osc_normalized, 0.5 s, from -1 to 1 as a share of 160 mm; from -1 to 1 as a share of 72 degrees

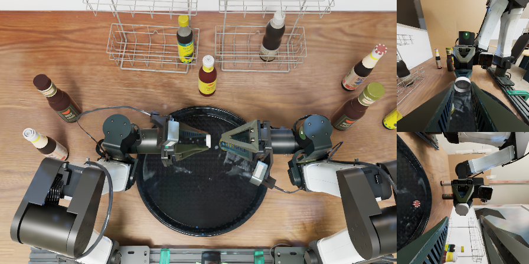R 255 -28 200, 0 100 0, -1 0 100, 53. L 255 23 197, 1 -100 0, -100 -1 0, 29. Camera 28 30 896, 34 1 -94, 0 -100 0

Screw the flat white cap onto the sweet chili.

[0.000, 0.091, -0.038, -0.001, 0.007, 0.002, -0.15, -0.003, -0.002, -0.009, 0.001, 0.004, -0.001, 0.43]
